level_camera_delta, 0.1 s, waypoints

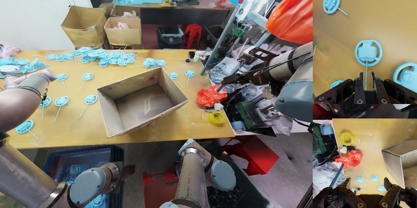R 364 322 316, -1 87 50, -100 2 -5, 88. L -934 683 402, -29 94 -17, 79 34 51, 23. Camera 755, 2 86 51, 100 -3 0

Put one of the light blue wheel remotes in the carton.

L493505500498503500501
